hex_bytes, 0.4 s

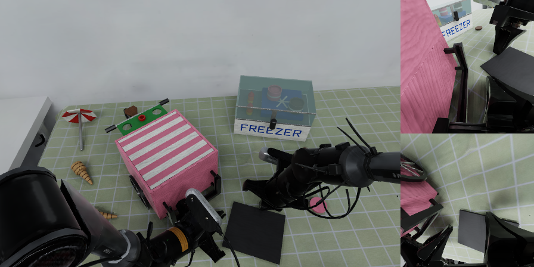R 124 587 281, -28 95 15, 93 31 -21, 0. L 18 583 251, 64 52 57, 58 16 -80, 0. Camera 606, -3 75 66, 100 5 0

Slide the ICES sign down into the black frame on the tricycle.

68897168D80169F886FFF7FF8038008078047F9FFF
